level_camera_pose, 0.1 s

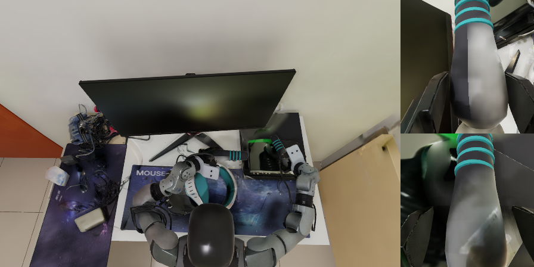R 374 924 333, -18 71 68, 92 -11 36, 71. L 63 815 300, 74 47 49, -8 78 -62, 53. Camera 1047, 0 90 44, 100 0 0
R594731333482571568592489536071 L516704325574547549492578438053

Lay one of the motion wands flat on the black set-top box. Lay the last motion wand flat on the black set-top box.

R593728333481571568592488537072 L516704325574547549492578438012
